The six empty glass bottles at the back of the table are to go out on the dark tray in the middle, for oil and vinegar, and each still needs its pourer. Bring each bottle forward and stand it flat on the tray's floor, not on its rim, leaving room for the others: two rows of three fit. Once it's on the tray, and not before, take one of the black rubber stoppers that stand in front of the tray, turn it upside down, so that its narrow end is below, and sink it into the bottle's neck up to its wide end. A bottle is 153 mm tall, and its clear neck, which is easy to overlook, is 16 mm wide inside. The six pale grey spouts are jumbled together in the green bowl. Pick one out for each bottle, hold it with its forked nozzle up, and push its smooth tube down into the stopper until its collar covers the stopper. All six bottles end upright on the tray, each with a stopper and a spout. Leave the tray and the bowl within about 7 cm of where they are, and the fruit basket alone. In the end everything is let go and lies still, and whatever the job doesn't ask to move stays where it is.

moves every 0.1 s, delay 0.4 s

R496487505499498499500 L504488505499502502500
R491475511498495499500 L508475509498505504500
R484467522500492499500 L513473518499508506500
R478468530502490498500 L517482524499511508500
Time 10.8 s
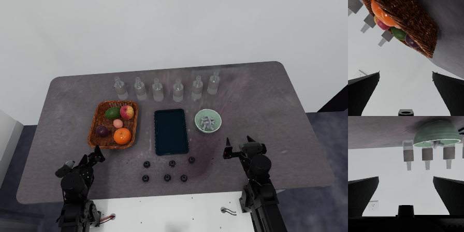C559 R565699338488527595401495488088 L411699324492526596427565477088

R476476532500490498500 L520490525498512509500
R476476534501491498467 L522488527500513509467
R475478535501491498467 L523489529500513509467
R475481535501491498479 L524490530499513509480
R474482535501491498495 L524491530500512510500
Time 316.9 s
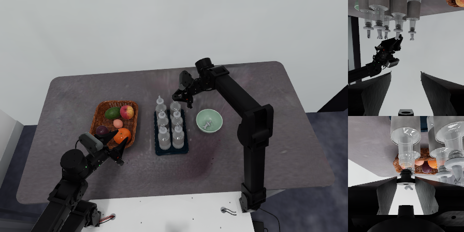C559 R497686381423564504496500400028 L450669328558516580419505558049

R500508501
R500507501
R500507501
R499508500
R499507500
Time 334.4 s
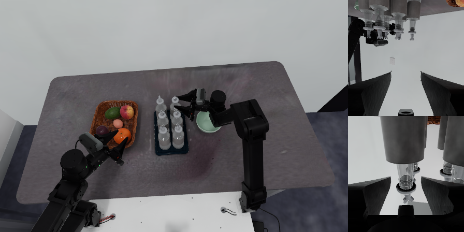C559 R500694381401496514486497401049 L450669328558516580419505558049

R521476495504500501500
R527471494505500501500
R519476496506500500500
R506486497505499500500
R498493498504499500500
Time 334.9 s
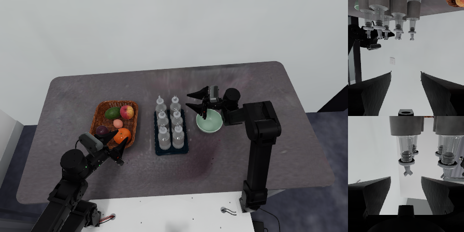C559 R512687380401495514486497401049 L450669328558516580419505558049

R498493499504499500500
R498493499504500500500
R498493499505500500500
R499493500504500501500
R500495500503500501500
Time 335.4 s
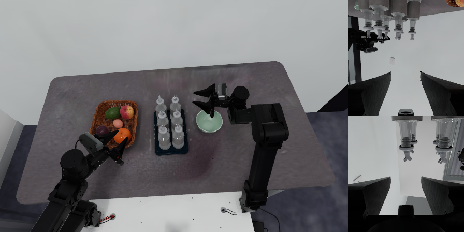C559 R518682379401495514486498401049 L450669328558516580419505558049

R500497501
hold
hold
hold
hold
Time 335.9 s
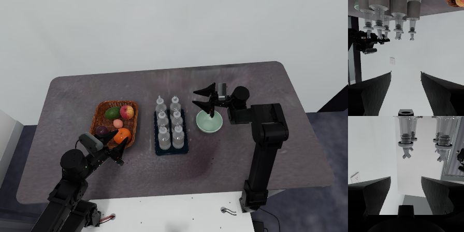C559 R518681378401493513487501401049 L450669328558516580419505558049

hold
hold
hold
hold
hold
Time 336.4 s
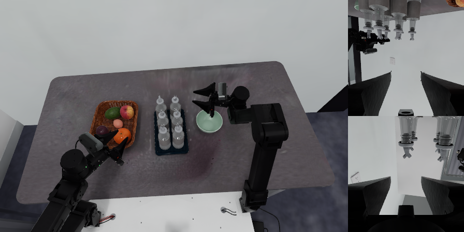C559 R518680379401493513487501401049 L450669328558516580419505558049

hold
hold
hold
hold
hold
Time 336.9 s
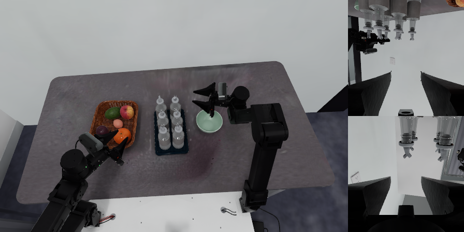C559 R518680379401493513487501401049 L450669328558516580419505558049

hold
hold
hold
hold
hold
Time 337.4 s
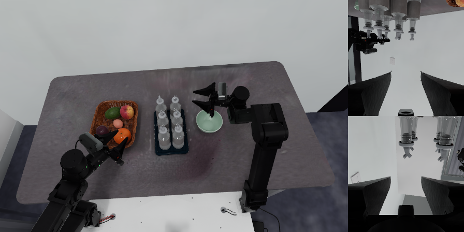C559 R518680379401493513487501401049 L450669328558516580419505558049

done
